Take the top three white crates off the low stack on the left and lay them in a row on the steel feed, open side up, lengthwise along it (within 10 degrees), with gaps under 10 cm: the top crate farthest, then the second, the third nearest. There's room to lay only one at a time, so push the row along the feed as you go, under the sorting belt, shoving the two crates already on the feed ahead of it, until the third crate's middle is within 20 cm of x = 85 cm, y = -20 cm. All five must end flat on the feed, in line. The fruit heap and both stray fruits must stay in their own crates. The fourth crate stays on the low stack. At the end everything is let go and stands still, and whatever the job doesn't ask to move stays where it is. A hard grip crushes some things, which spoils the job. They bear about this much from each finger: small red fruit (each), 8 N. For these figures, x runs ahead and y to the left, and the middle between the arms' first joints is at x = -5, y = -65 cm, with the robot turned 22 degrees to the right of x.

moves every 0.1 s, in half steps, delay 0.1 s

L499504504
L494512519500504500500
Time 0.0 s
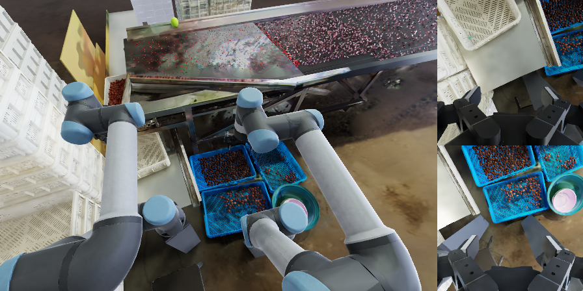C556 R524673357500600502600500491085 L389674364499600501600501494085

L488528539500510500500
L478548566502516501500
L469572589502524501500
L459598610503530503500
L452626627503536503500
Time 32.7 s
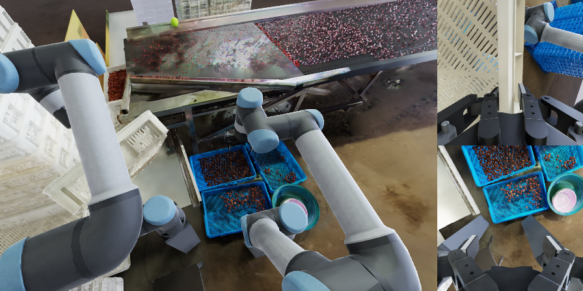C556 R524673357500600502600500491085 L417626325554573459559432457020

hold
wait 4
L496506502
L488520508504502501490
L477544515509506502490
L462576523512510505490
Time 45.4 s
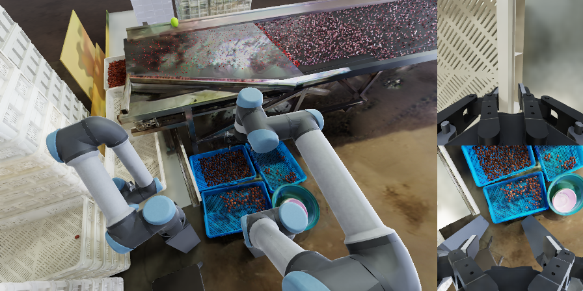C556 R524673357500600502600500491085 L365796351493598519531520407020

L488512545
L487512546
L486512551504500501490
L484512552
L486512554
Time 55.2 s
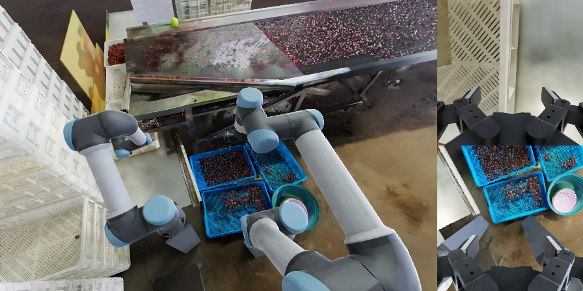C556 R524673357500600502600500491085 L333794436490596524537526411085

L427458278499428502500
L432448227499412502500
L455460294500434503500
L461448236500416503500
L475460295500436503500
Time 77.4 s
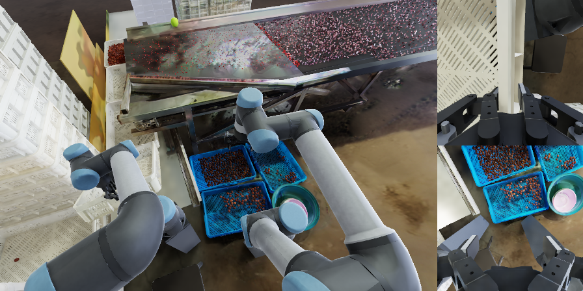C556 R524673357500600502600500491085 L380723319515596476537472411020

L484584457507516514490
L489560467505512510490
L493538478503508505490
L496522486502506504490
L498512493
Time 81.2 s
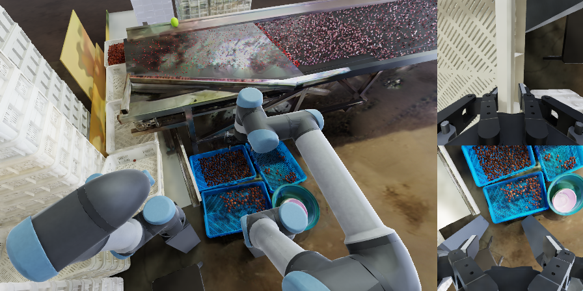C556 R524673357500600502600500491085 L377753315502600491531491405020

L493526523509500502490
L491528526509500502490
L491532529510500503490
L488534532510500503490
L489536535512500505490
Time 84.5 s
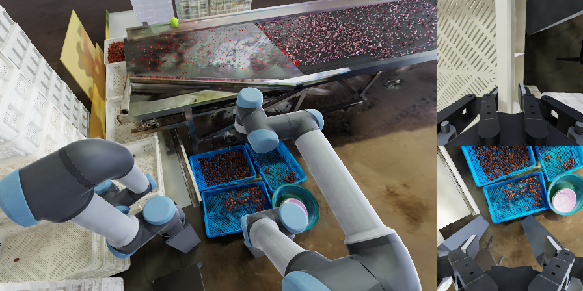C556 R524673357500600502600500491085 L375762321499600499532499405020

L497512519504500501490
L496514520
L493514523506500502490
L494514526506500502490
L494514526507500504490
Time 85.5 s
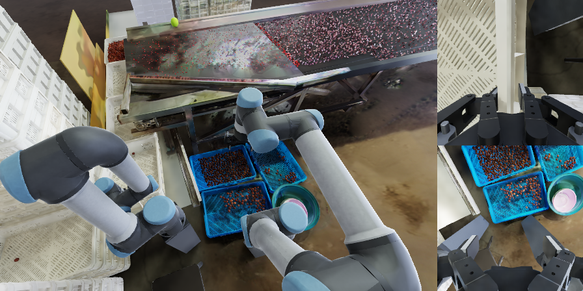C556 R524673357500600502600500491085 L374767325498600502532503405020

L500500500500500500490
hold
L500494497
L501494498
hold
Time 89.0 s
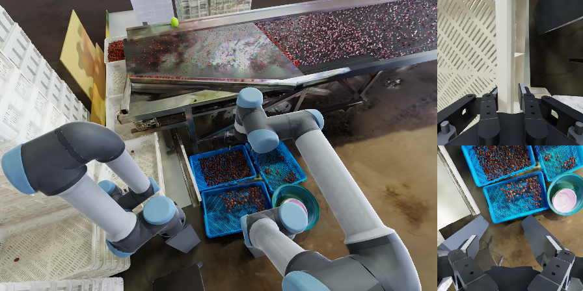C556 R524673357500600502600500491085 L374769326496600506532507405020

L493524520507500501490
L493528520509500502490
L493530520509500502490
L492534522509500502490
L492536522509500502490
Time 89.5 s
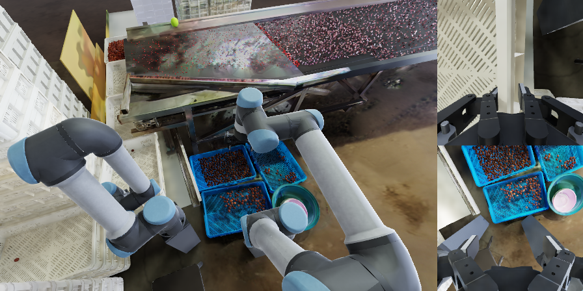C556 R524673357500600502600500491085 L374773327496600509532510406020

L491538523507502504490
L491538523507502504490
L491538523507502504490
L491536526507500504490
L489534528509500502490
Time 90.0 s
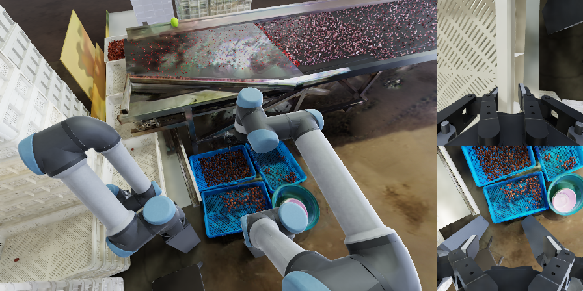C556 R524673357500600502600500491085 L373779329495599512532513406020

L491532529509500502490
L490530531509500502490
L488530532507500504490
L489528535507500504490
L487528537507500504490
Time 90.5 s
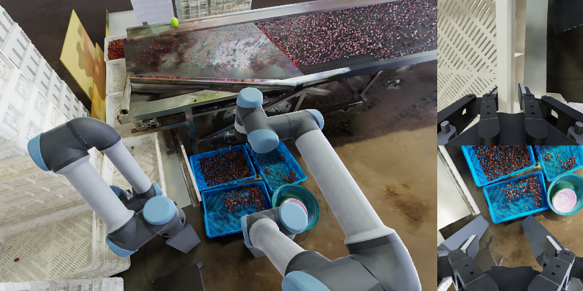C556 R524673357500600502600500491085 L372784332494599515532516407020

L488526539506502502490
L486526541506502502490
L487528544506502502490
L485528545506500502490
L484530547506500502490
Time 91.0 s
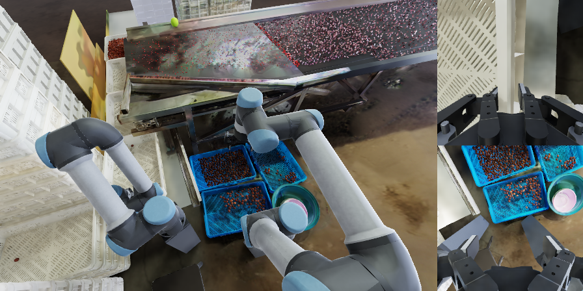C556 R524673357500600502600500491085 L370787336493598517531519407020

L485530548509500502490
L488524539506500502490
L488522542506500502490
L487522544506500502490
L485522545506500502490
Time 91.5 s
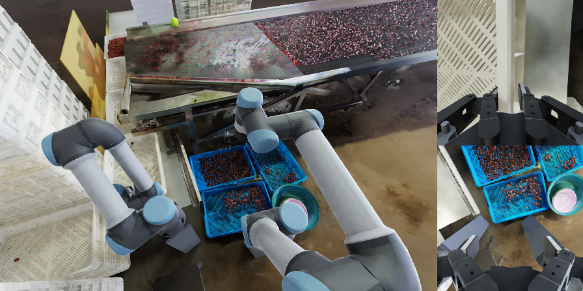C556 R524673357500600502600500491085 L369791342492598520531521407020

L484522550506500502490
L483524551506500502490
L483524551506500502490
L484524552506500502490
L487522546
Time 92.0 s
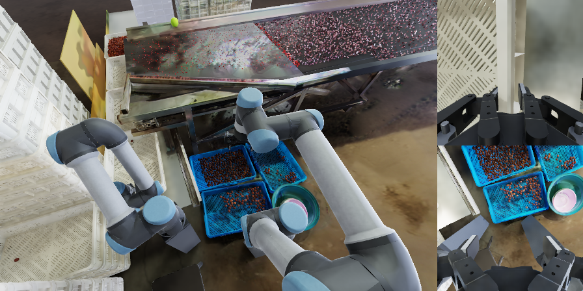C556 R524673357500600502600500491085 L367794347491597522531523408020

L487520546
L485518548504502501490
L484516550
L483516551
L484516552504500501490
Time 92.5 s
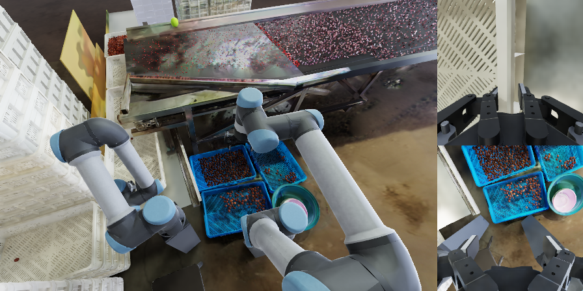C556 R524673357500600502600500491085 L364797354491597523531525408020

L483516554
L485516555
L487514549
L485514548504500501490
L485514548
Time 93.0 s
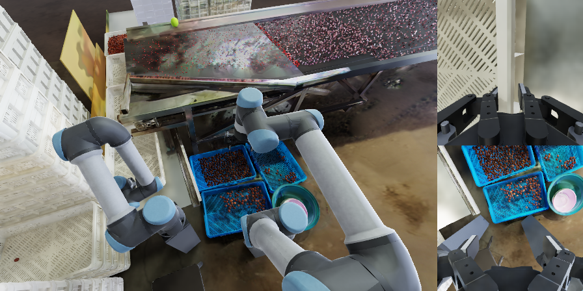C556 R524673357500600502600500491085 L362799360490596525531526409020

L484514550
L484514552
L485514555
L485514555504500501490
L483514557
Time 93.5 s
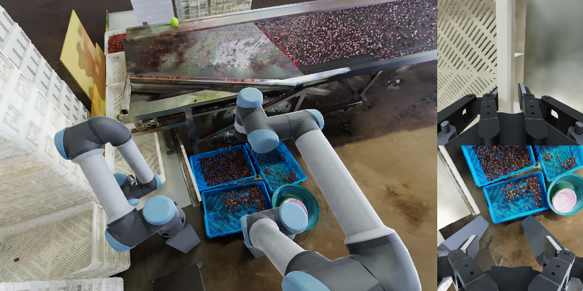C556 R524673357500600502600500491085 L360801366490596526531527409020

L486512551
L486512551
L486510551
L484510552
L483510554
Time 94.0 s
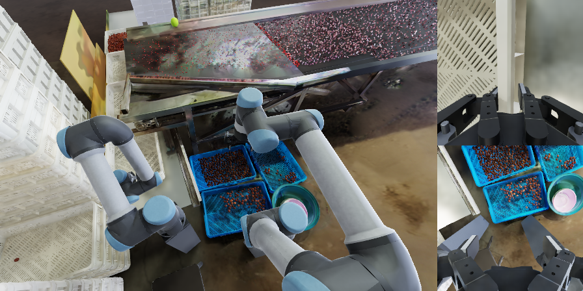C556 R524673357500600502600500491085 L358803373490596527531529409020

L482510555
L483508557503502503490
L482508558
L484506552
L484506552
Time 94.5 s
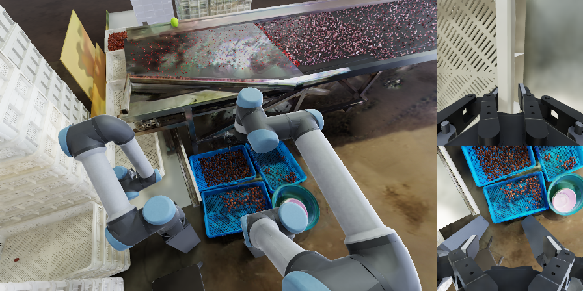C556 R524673357500600502600500491085 L356805380490596527530529409020

L484506552
L484506552
L485506555
L483506557
L483506557
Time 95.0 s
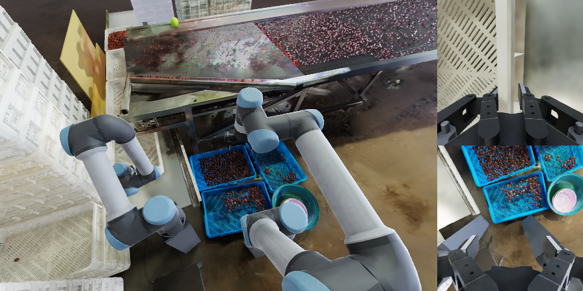C556 R524673357500600502600500491085 L354806386489596527530529409020

L485506558
L486506551
L487504552
L486504554
L486502554
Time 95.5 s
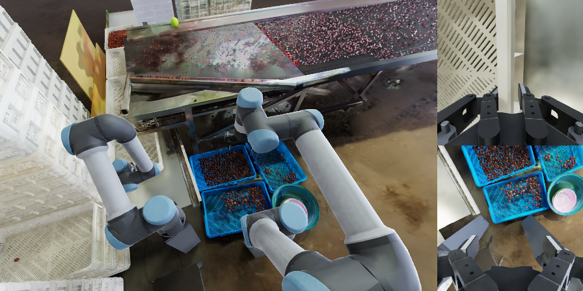C556 R524673357500600502600500491085 L351806392489596528530530409020

L485502555
L483500557503500500490
L485500558
L484500560
L486500554
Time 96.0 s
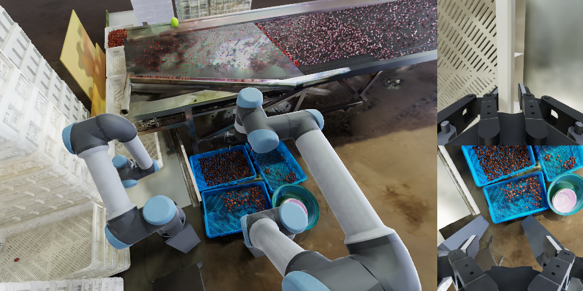C556 R524673357500600502600500491085 L349807399490596528530530409020

L486500554
L486500554
L486498556
L486498556
L485498558
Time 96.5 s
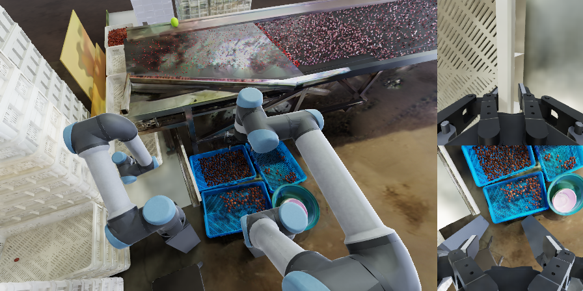C556 R524673357500600502600500491085 L347807406490595528530530410020

L485498558
L485500558
L486500554
L486500554
L486498554
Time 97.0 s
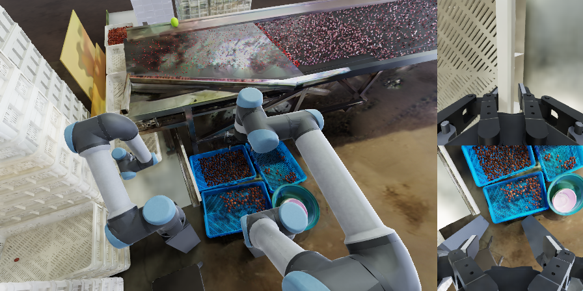C556 R524673357500600502600500491085 L345807412490595528530530410020

L486498556
L485498558
L485498558
L485498558
L485498558
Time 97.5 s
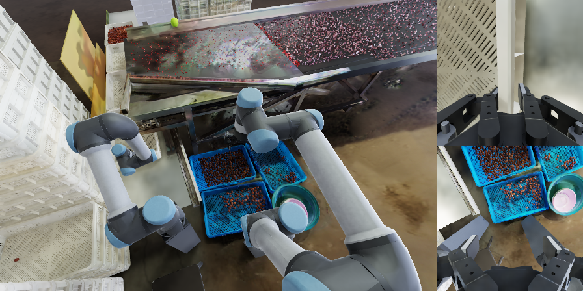C556 R524673357500600502600500491085 L342807419490595528530530410020

L486500554
L486500554
L487500555
L486498556
L486498556
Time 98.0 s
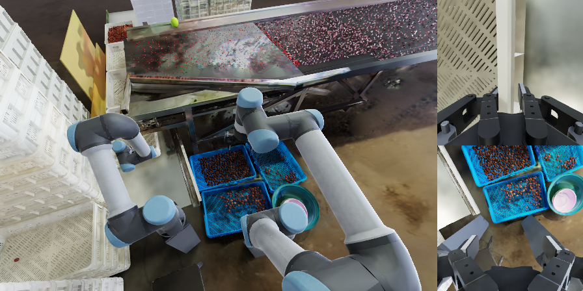C556 R524673357500600502600500491085 L340807425490595528530530410020

L485498558
L485498558
L485498558
L489498553
L489498551
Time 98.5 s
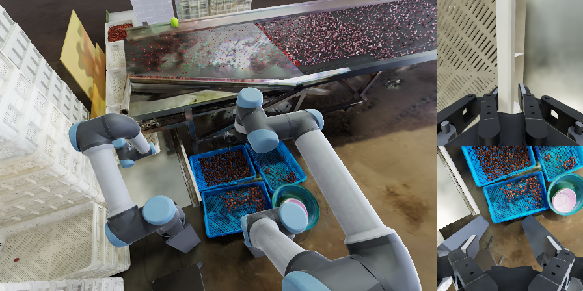C556 R524673357500600502600500491085 L338807432490595528530530410020

L491498548
L491498545
L491498542
L492498540
L492498538
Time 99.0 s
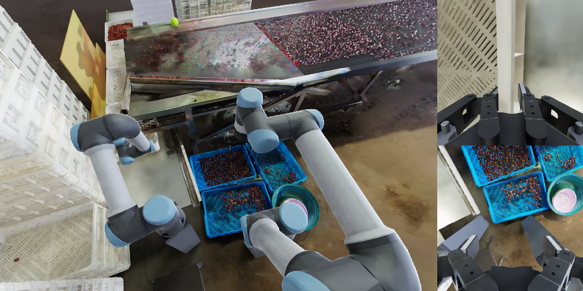C556 R524673357500600502600500491085 L336807438490595528530530410020

L493498536
L496498533
L495498530
L497498529
L496498526
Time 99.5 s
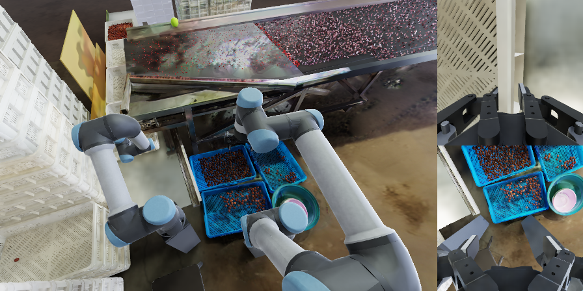C556 R524673357500600502600500491085 L335807441490595528530530410020

L496498526
L498498524
L499498523
L499498523
L499498520
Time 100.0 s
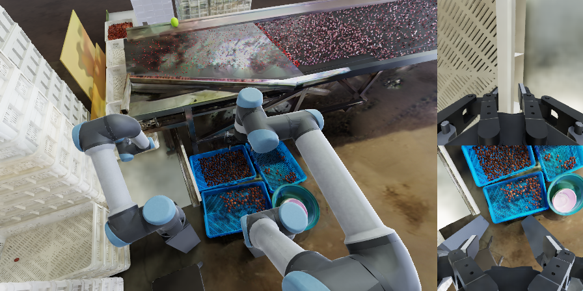C556 R524673357500600502600500491085 L334807443490595528530530410020

L499498520
L499498520
L499498520
L499498520
L499498520
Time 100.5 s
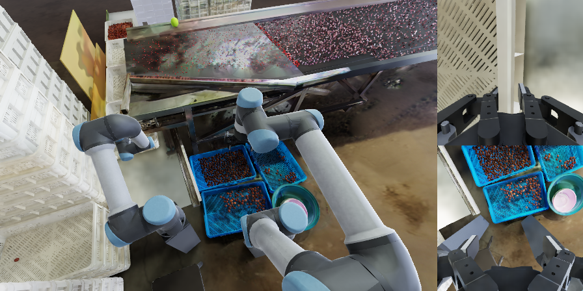C556 R524673357500600502600500491085 L334807444490595528530530410020

L499498520
L500498518
L500498518
L500498518
L501498517
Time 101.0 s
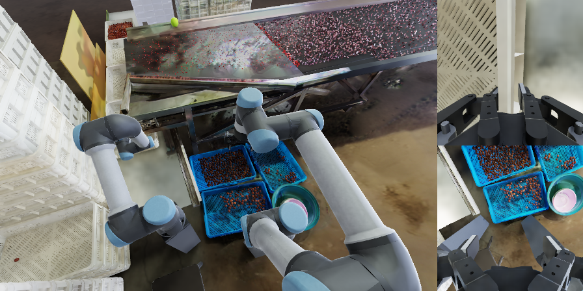C556 R524673357500600502600500491085 L333807446490595528530530410020

L501498514
L502498513
L502498513
L502498513
L502498513
L502498513
L502498513
L502498513
L502498513
L501498511
L502498510
L502498510
L506498500502500501540
L509498489502500501540
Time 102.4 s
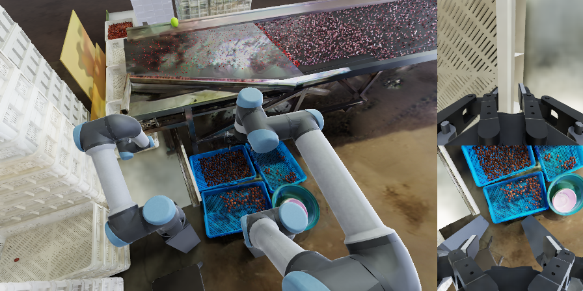C556 R524673357500600502600500491085 L333807446490595528530530410020

L510498488502500501540
L510486488502500501540
L509474489502500501540
L508464491500500500540
L506458490499500502531
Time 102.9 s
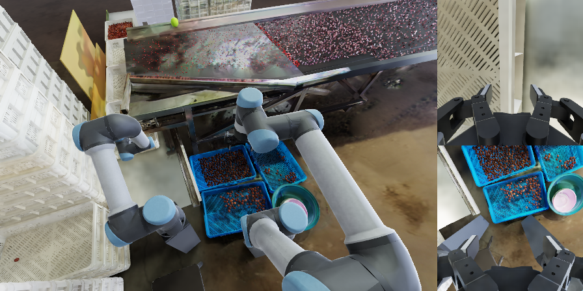C556 R524673357500600502600500491085 L334806444489595529530531410057

L506456490499500502525
L508454488497500500521
L509454487497500500509
L509456487
L508466488
